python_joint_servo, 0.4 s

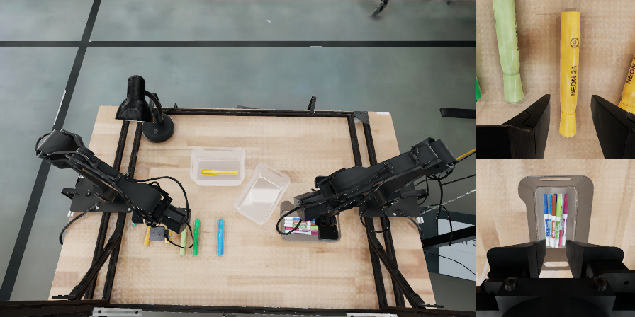R joints 20 87 77 -80 0 23, -92 -217 167, 0 0 -100, -100 4 0, 24. L joints -25 81 46 -53 0 64, -93 264 51, 1 0 -100, 0 100 0, 29. Camera -321 27 1023, 43 0 -90, 2 -100 1
right.servo_j([0.353, 1.513, 1.348, -1.395, -0.004, 0.393])
right.gripper.move(0.024)
left.servo_j([-0.440, 1.422, 0.795, -0.932, -0.001, 1.120])
left.gripper.move(0.029)

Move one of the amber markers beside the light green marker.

left.servo_j([-0.439, 1.484, 0.723, -0.797, -0.001, 1.113])
